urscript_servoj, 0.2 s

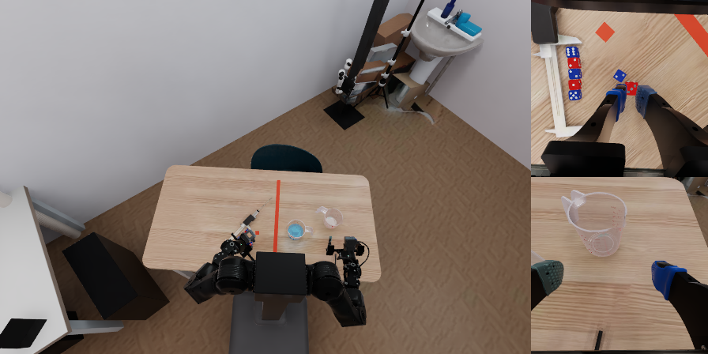R joints -26 35 12 79 29 14 15, 238 -304 101, 87 3 -49, 3 -100 1, 95. L joints 6 -41 30 95 -24 -18 34, 195 131 51, 32 -34 -88, -72 -69 0, 13. Camera -121 39 1347, 47 2 -88, 5 -100 0
servoj([-0.4535, 0.6109, 0.2118, 1.3772, 0.5148, 0.2519, 0.2566]) # right
rq_move(2) # right
servoj([0.0989, -0.7150, 0.5151, 1.6607, -0.4105, -0.3071, 0.5952]) # left
rq_move(221) # left

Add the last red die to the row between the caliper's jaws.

rq_move(1) # right
servoj([0.1316, -0.7900, 0.4486, 1.6035, -0.4659, -0.3346, 0.5324]) # left
rq_move(235) # left
